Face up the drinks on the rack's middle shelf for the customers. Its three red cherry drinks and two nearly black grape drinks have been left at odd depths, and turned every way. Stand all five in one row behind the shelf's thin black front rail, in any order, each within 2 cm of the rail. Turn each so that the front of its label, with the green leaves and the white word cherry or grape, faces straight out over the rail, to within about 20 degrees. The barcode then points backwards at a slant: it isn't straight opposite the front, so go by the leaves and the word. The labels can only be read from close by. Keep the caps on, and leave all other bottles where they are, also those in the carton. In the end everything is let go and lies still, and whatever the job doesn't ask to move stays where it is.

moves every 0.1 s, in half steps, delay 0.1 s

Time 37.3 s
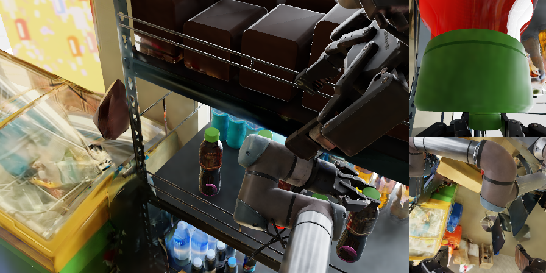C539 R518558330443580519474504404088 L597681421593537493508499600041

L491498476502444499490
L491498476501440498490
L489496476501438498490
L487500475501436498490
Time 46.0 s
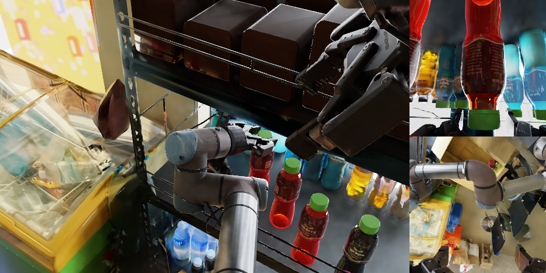C539 R518558330443580519474504404088 L543684481574535558439497579059

hold
L500502500500500500485
L500500500500500500487
L500490500500500500487
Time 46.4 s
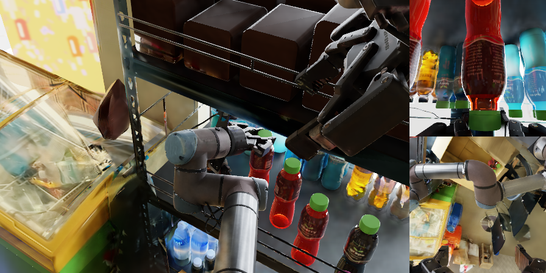C539 R518558330443580519474504404088 L543684481574535558439497579041

L500478500500500500487
L500466500
L500454500
L500454500
L501456498
L501466498
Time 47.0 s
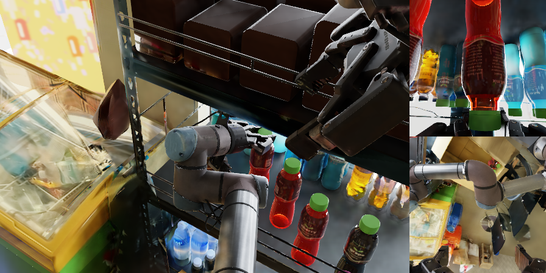C539 R518558330443580519474504404088 L543682482574536557439498579041

L501474498
L501478498
L500480500
L500484500
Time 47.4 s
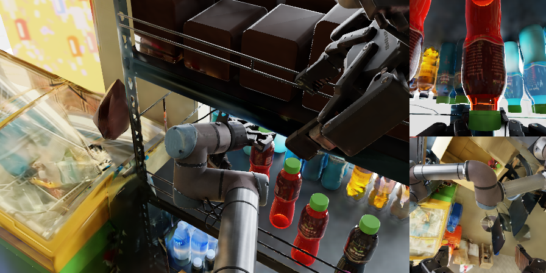C539 R518558330443580519474504404088 L543680481574536558439498579041

L500488500
L500492500
hold
hold
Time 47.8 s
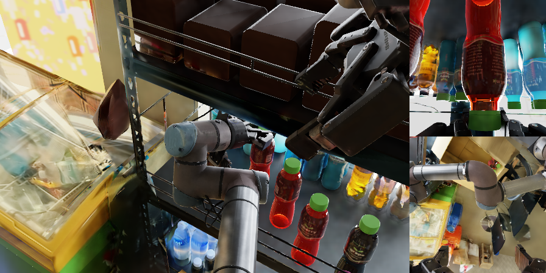C539 R518558330443580519474504404088 L543678481574535558439497579041

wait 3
L497504497500492500490
L494504494500486500490
L486504485500470500490
L482500478501456498490
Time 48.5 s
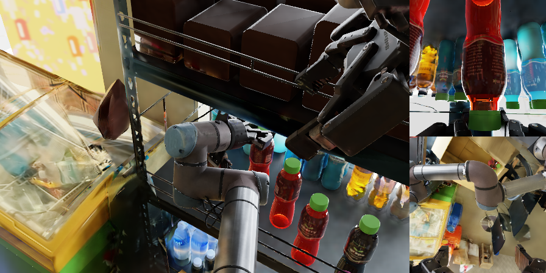C539 R518558330443580519474504404088 L542678481572535560437497578041

L475500473501446498490
L470498468501440498490
L467498465502436499490
L465498464502434499490
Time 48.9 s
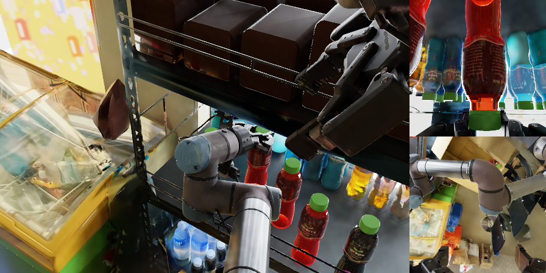C539 R518558330443580519474504404088 L539679479559535573423497563041

L464498462502434499490
L464498462502434499490
L464498462502434499490
L464498462502434499490
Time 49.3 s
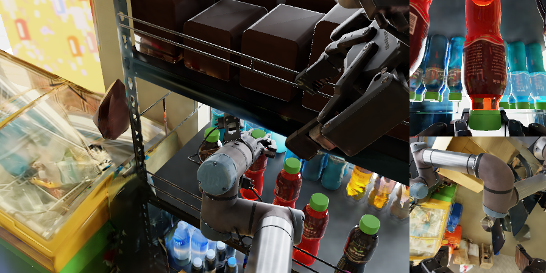C539 R518558330443580519474504404088 L535678474534534588407497537041

L464498462502434499490
L462498459502434499490
L462500459502434499490
L462502459502434499490
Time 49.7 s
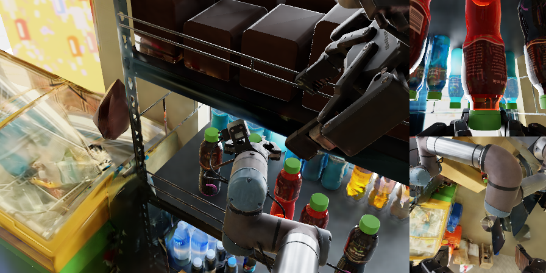C539 R518558330443580519474504404088 L531678471512533594401497514041

L464506460502434499490
L465508458502436499490
L467512458502436499490
L467512458502438501490
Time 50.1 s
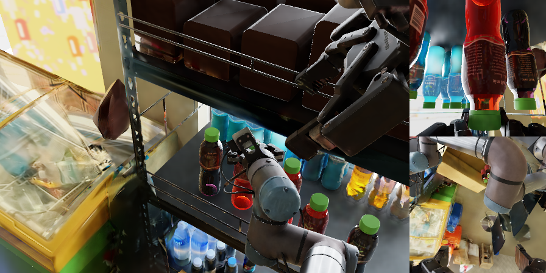C539 R518558330443580519474504404088 L526679465483532593401498483041

L475510467502452501490
L476510470500454500490
L479512473500458500490
L480514475500460500490
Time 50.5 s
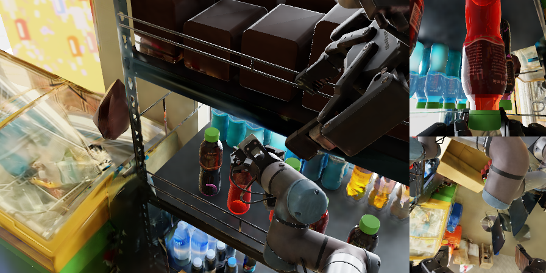C539 R518558330443580519474504404088 L523679462466532588407499464041

L480514475500460500490
L482514476500462500490
L484514478500466500490
L486514479500468500490
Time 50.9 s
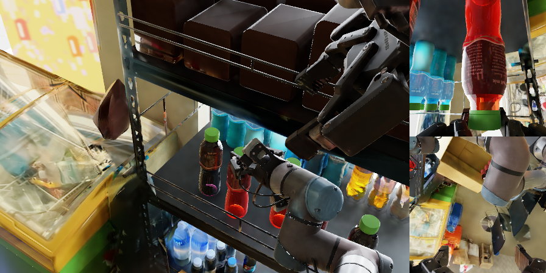C539 R518558330443580519474504404088 L520680459452532582414499449041

L488512484499476502490
L490512486499478502490
L491510487499480502490
L491510487499480502490
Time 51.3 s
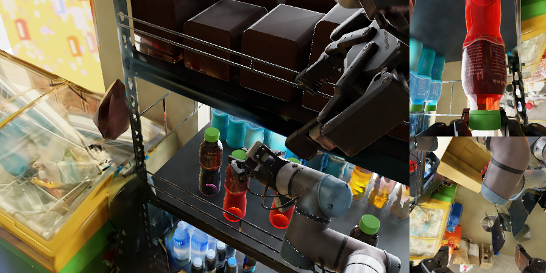C539 R518558330443580519474504404088 L518681457442532575421499439041

L491510487502480501490
L491510487502482501490
L493508489502484501490
L493508489500486500490
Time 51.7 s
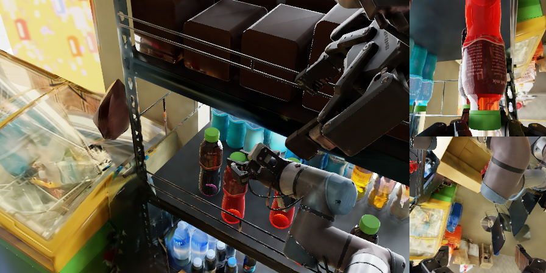C539 R518558330443580519474504404088 L517682455437532571425500434041

L494508492499486502490
L494506492499488502490
L496504493500488500490
L496502493500488500490
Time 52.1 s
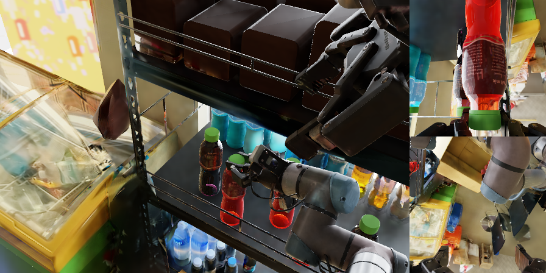C539 R518558330443580519474504404088 L517683454433532567429499430041

L496502493500490500490
L497500495500492500490
L499502496
L499504498
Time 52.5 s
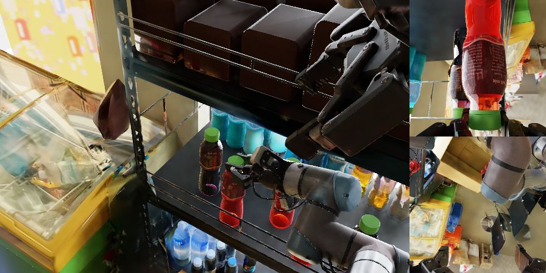C539 R518558330443580519474504404088 L516683454430532564432499427041

hold
L501504498
L501506498
L500506500
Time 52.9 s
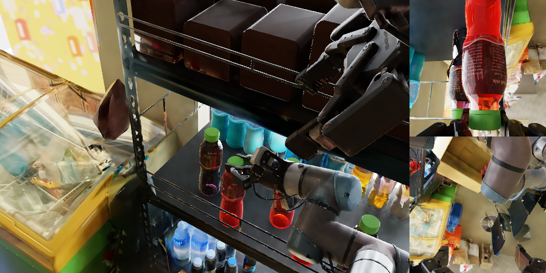C539 R518558330443580519474504404088 L516683453430532564433500426041

L500506500
L500506500
L500506500499500502518
L501508498499500502519
L501508498499500502519
L501506498499500502518
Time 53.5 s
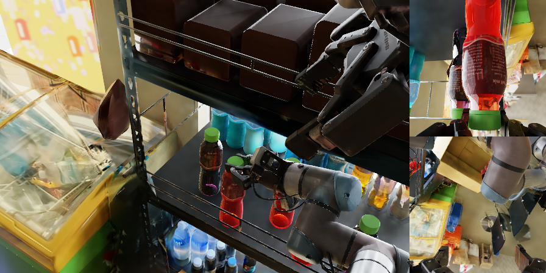C539 R518558330443580519474504404088 L516683453430531564433500426050

L502508499500502500509
L502506501
hold
hold
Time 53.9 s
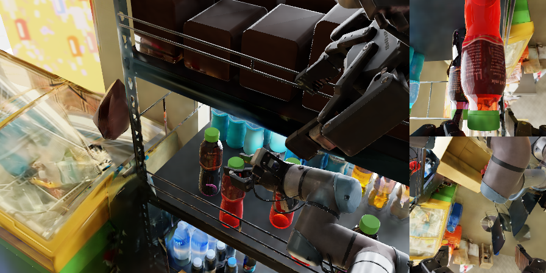C539 R518558330443580519474504404088 L516684453430531564432500426059

hold
hold
hold
hold
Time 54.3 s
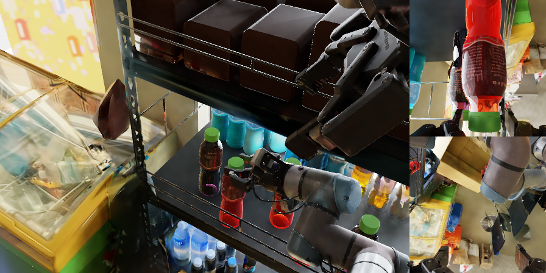C539 R518558330443580519474504404088 L516685453430532564432500427059

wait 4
L500498500499506502500
L500496500499514502500
L501498502499526502500
L503500503499538502500
L505498504500548500500
L506494502500554500500
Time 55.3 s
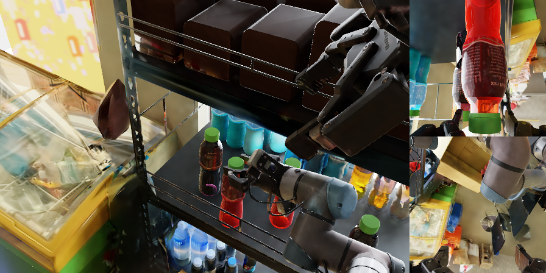C539 R518558330443580519474504404088 L516685454436532570426499433059

L506492502500560500500
L508490502499562502500
L508490502499562502500
L508490500499564502500
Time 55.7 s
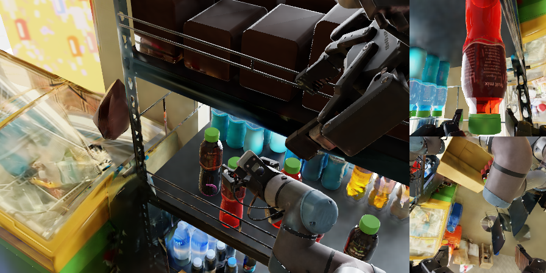C539 R518558330443580519474504404088 L517685454457533584411499455059

L508490500501564502500
L509492499501564502500
L509492499501564502500
L509492497499564502500
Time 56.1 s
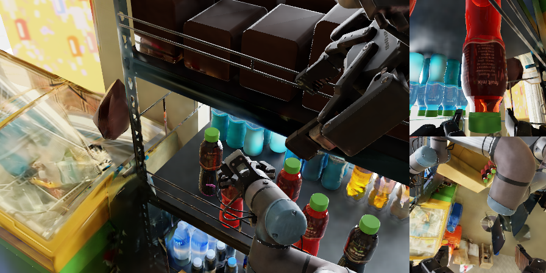C539 R518558330443580519474504404088 L518685455478533592403498477059

L509492497499556502500
L507492496500548500500
L506492495500534500500
L503494497502520501500
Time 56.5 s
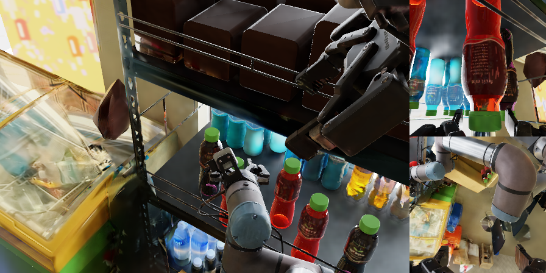C539 R518558330443580519474504404088 L519684455500533594400497501059

L501494496502512501500
L501496498
L501496498
hold
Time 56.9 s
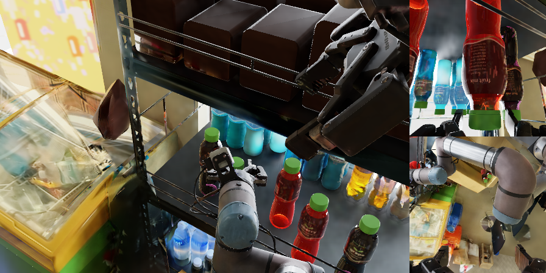C539 R518558330443580519474504404088 L519684455506533594400497507059

hold
hold
hold
L500498500500500500468
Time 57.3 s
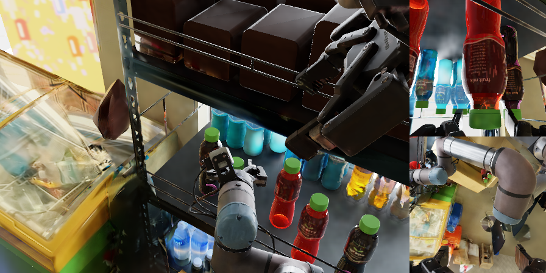C539 R518558330443580519474504404088 L519684454507533594400497508059

L500500500500500500468
L500500500500500500468
hold
L500500500500500500484
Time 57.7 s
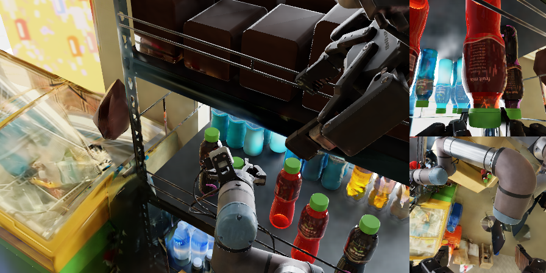C539 R518558330443580519474504404088 L519684454507533594400497508040

L500500500498500499487
L500490500498500499487
L500478500498500499487
L500480500
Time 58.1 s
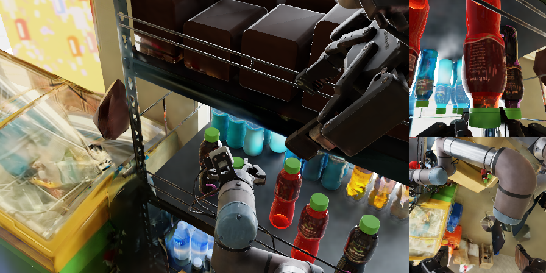C539 R518558330443580519474504404088 L519683454507533594400497508040

L500480500
L500484500
L501488502
L501490502
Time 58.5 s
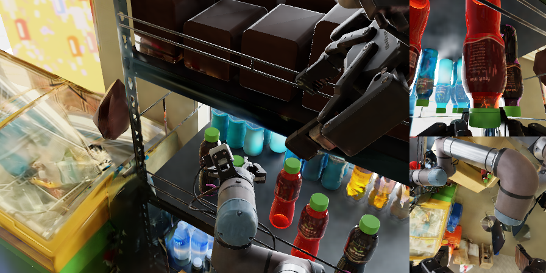C539 R518558330443580519474504404088 L519682454507534594400497508040

L501492502
L500496500
hold
hold
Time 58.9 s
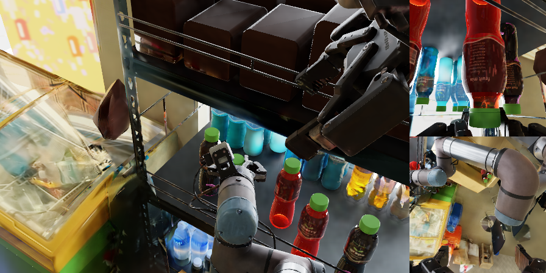C539 R518558330443580519474504404088 L519681454507533594400497508040

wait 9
L499500502502492501490
L498500501502484501490
L498500501502468501490
L496500501502456499490
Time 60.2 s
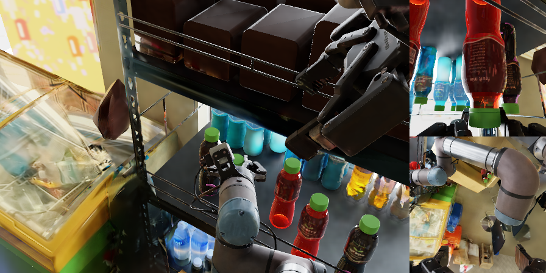C539 R518558330443580519474504404088 L519681454504533594400497505040

L496502501501446498490
L494504500501440498490
L494504498501438498490
L494502498502436501490
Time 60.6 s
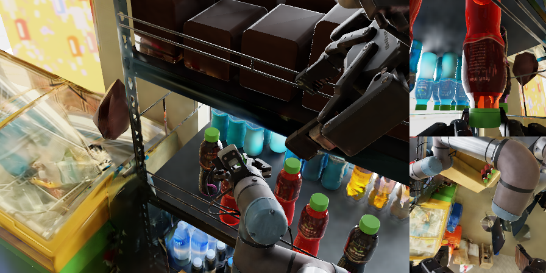C539 R518558330443580519474504404088 L518681454482532593402498481040

L495504496502436501490
L495504496502436501490
L495506496502434501490
L495506494502434501490
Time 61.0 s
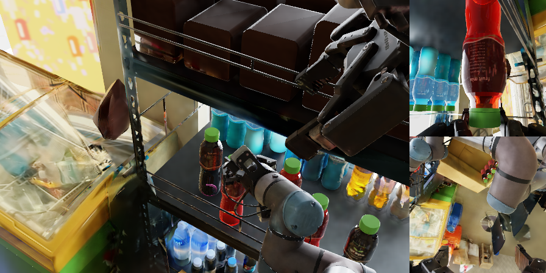C539 R518558330443580519474504404088 L517681454461532586409499459040

L495506494502438501490
L495506494502440501490
L497504495502452501490
L499504498502460501490
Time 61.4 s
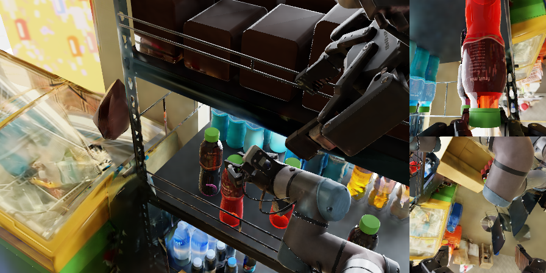C539 R518558330443580519474504404088 L516682454440532573423499436040

L499506498501474502490
L501510498501484502490
L500512500501492502490
L502512501
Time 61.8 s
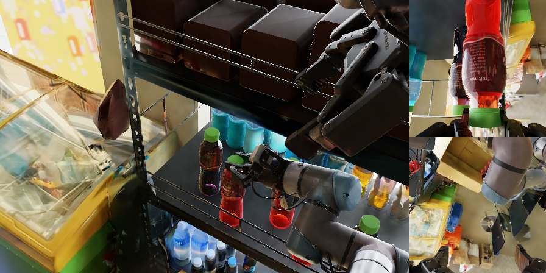C539 R518558330443580519474504404088 L516682453430532564432500427040

L502510501
L502510501
L502508501500500500519
L502506501500500500519
